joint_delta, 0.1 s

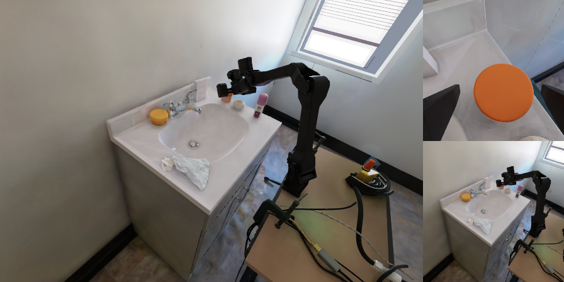R joints -29 113 78 -7 0 0, 473 -257 51, 66 -35 -66, -47 -88 0, 86. Camera 70 576 519, 35 -66 -66, -80 -57 15

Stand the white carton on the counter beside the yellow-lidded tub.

R500486518469503500500
